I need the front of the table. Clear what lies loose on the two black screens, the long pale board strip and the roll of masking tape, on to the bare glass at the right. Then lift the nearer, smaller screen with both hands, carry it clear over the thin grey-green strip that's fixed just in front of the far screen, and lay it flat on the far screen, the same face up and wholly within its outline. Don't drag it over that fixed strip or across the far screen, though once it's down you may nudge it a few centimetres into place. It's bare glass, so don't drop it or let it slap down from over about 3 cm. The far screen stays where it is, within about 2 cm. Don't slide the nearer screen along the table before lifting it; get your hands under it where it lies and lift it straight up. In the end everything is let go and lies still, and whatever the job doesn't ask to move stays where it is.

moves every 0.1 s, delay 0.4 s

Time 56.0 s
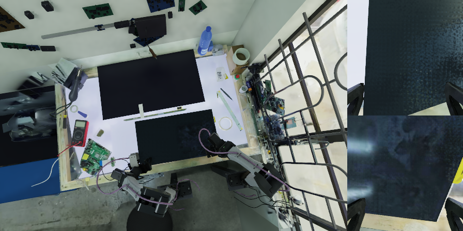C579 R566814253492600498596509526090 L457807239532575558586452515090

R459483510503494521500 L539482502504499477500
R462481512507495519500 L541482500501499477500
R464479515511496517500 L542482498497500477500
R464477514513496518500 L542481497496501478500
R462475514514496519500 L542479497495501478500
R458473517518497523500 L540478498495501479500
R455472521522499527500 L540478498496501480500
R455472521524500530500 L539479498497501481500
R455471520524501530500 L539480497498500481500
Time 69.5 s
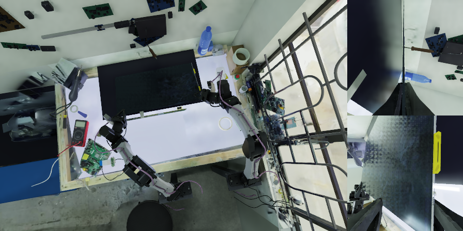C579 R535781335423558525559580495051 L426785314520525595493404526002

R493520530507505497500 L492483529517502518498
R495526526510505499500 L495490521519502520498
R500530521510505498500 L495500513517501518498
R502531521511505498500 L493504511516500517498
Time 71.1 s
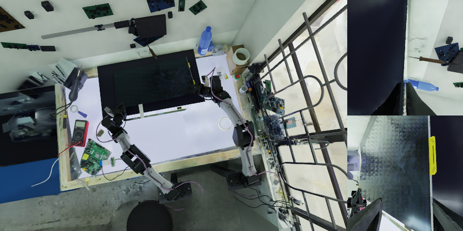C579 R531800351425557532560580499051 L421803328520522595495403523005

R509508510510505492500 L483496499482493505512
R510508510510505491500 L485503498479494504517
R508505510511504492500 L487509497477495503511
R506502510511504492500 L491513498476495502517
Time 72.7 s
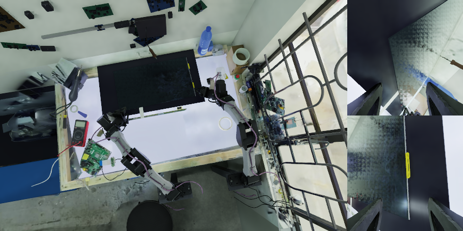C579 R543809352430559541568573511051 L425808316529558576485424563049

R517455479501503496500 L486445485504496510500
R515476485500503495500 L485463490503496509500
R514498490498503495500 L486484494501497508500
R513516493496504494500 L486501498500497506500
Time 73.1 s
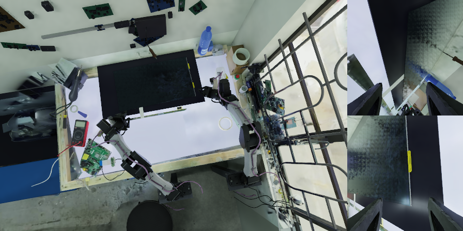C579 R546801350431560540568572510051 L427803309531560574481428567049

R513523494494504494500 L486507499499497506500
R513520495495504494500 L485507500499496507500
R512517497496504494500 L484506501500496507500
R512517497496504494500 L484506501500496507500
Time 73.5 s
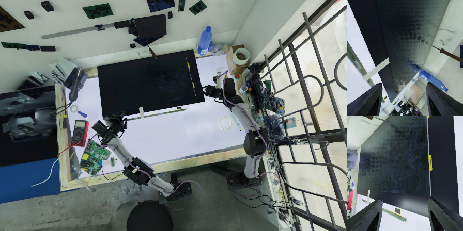C579 R547787347429557542567573515051 L427790306529558576482425564049

R512516497497504494500 L483506501500496508500
R512516498497504494500 L483505502500496508500
R511516498497504494500 L483505502500496508500
R512516498497504494500 L483505502500496508500
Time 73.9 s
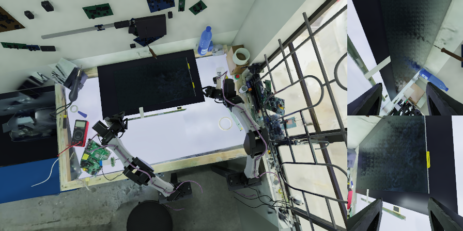C579 R547788346430558541567573513051 L428790306530558576482426564049

R512516498497504494500 L483505502500496508500
R512516498497504494500 L483505502500496508500
R512516498497504494500 L483505502500496508500
R512516498497504494500 L485504501500497507500
R511515498497504495500 L489503501500498505500
R509511499498503496500 L492503501500498503500
R505506500499502497500 L493503502500498503500
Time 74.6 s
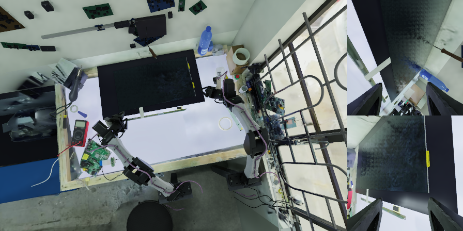C579 R547788346430558541568573513051 L427790306529558576483425564049

R503502501 L493503502500499503500
R502501501 L494503501500499503500
R502501502 L494503501
R502500502 L494503501
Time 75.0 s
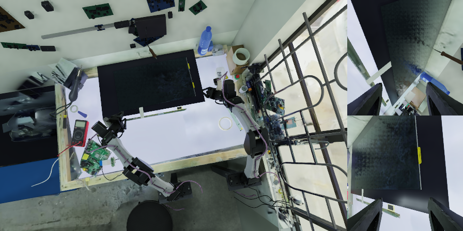C579 R549792345432562541570571509051 L425791306526559576483425564049

R501500502 L494503501
R501500502 L494503501
R501500502 L494503501
R501500502 L494503501
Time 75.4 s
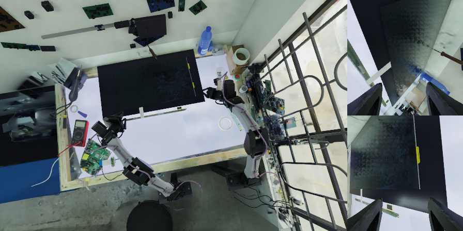C579 R550792345433562540571570509051 L425791306526559576484425564049

R501500502 L496503501
R501500502 L497503501
R501500502 L499502501
R501500502 L499503501
L499503501
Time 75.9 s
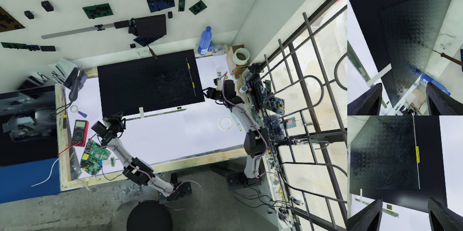C579 R550792345433562540571570509051 L424791306525559577484424564049

L499503501
L499503501
L499502501
L499502501
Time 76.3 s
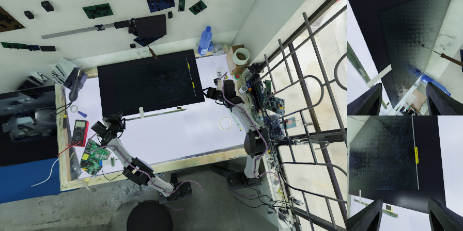C579 R550792345434563541571570509051 L424791306524559577485424564049

L499503501
L499503501
L499503501
L499502501
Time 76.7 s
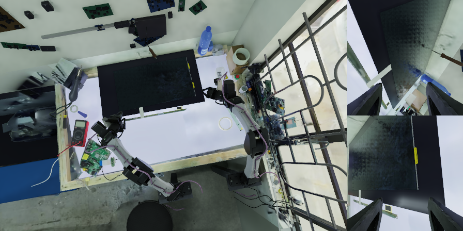C579 R550792345434563541572569508051 L424791306524559577485424564049

L499503501
L499502501
L499502501
L499502501
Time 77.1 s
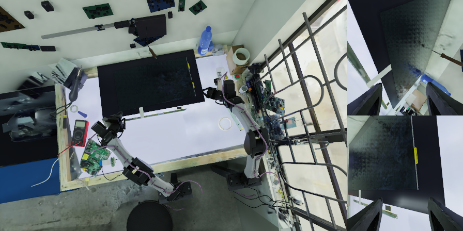C579 R550792345434563541572569508051 L424791306524559577485424564049

L499502501
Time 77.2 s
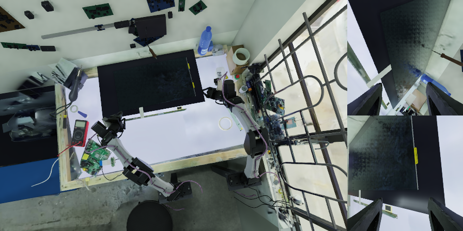C579 R550792345434563541572569508051 L424791306524559577485424564049

done
